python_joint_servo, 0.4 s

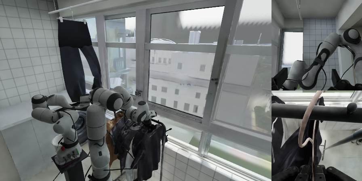R joints -24 2 26 -142 -1 164 -2, 568 -210 1282, 36 1 -93, 6 -100 1, 6. L joints -56 -78 83 -150 -38 110 108, 350 160 1580, -5 -93 37, -100 3 -5, 88. Camera -344 -856 2104, 69 63 -36, 67 -74 0
right.servo_j([-0.418, 0.031, 0.453, -2.473, -0.025, 2.868, -0.029])
right.gripper.move(0.006)
left.servo_j([-0.984, -1.360, 1.447, -2.625, -0.664, 1.911, 1.892])
left.gripper.move(0.088)

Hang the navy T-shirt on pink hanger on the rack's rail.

right.servo_j([-0.389, 0.172, 0.406, -2.385, -0.191, 2.904, 0.094])
right.gripper.move(0.000)
